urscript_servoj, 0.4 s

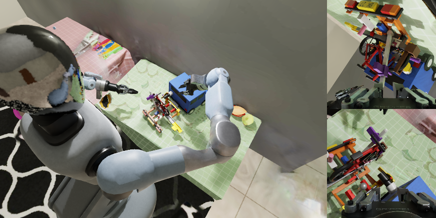R joints 21 62 -59 61 22 21 -63, 579 9 230, -6 64 -77, 72 56 41, 28. L joints 34 -13 43 -92 88 18 -41, 430 230 166, 58 -78 -22, 61 60 -52, 17. Camera -15 -393 1122, 41 36 -84, 67 -75 0
servoj([0.3604, 1.0817, -1.0331, 1.0724, 0.3906, 0.3666, -1.0999]) # right
rq_move(186) # right
servoj([0.6003, -0.2268, 0.7573, -1.6043, 1.5288, 0.3097, -0.7086]) # left
rq_move(212) # left

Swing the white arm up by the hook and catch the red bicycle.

rq_move(183) # right
servoj([0.5728, -0.2985, 0.7472, -1.4439, 1.5447, 0.2825, -0.8930]) # left
rq_move(215) # left
